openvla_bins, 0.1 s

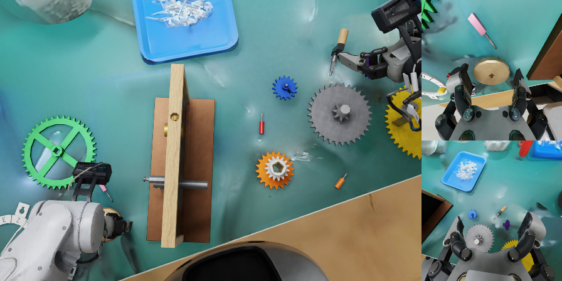R 274 -182 759, -43 -56 71, 85 -53 10, 121. L -219 177 913, 1 18 98, 100 5 -2, 88. Camera 946, 0 -18 -98

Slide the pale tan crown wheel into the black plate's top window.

128 128 128 128 128 128 255 128 128 128 128 128 129 102
